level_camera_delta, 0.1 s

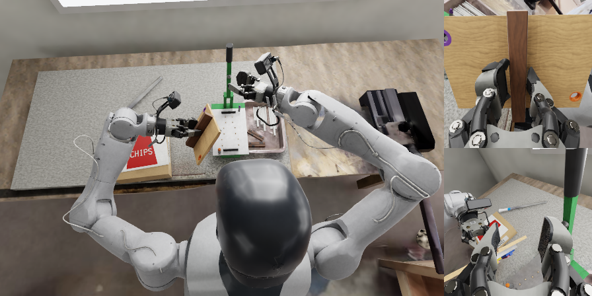R 36 668 470, -87 13 47, 48 36 80, 54. L -94 796 356, 95 31 4, 22 -56 -80, 22. Camera 1015, -1 94 34, 100 1 0

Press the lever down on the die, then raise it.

R523479547515509486501 L526505515516516530486
